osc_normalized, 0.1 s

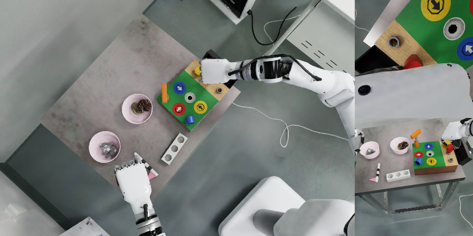R 571 -142 112, 0 1 -100, 66 75 1, 31, tips -39 124 190, -45 173 208, -50 121 152, -70 125 143, -91 131 136. L 509 250 205, 41 -23 -88, 76 -45 47, 25, tips 22 98 202, 22 159 213, 33 118 159, 55 122 155, 77 127 151. Camera 441 145 1001, 12 -11 -99, -69 -73 0

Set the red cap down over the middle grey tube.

[0.002, -0.001, 0.002, 0.000, 0.000, 0.000, 1.00, 0.000, 0.000, 0.000, 0.000, 0.000, 0.000, 0.000, 0.000, 0.000, 0.000, 0.000, 0.000, 0.000, 0.000, 0.000, 0.000, 0.000, 0.000, 0.000, 0.000, 0.000, 0.41, 0.000, 0.000, 0.000, 0.000, 0.000, 0.000, 0.000, 0.000, 0.000, 0.000, 0.000, 0.000, 0.000, 0.000, 0.000]
